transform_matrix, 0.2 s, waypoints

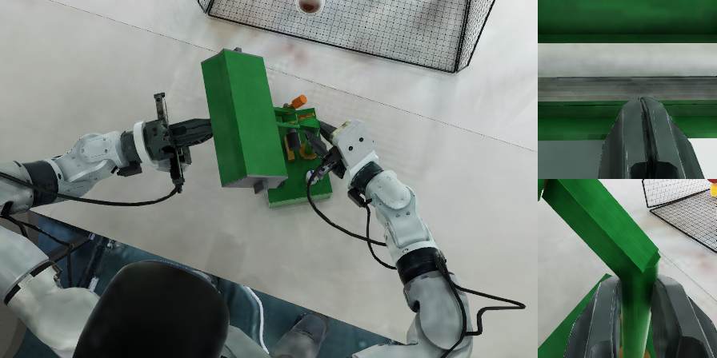R 382 -46 144, 49 84 -25, 86 -51 -1, 17. L 309 77 232, 51 -85 13, 86 51 -1, 0. Camera 83 -81 889, 26 10 -96, 33 -95 -1
right matrix: 0.137 0.861 0.490 0.382 0.204 -0.509 0.836 -0.046 0.969 -0.015 -0.245 0.144; gripper: 0.017
left matrix: 0.062 0.858 0.510 0.309 -0.118 0.513 -0.850 0.077 -0.991 -0.007 0.133 0.232; gripper: 0.000

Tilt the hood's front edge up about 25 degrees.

right matrix: 0.143 0.860 0.489 0.381 0.208 -0.509 0.835 -0.046 0.968 -0.018 -0.252 0.142; gripper: 0.002
left matrix: 0.086 0.863 0.498 0.313 -0.136 0.505 -0.852 0.069 -0.987 0.006 0.161 0.255
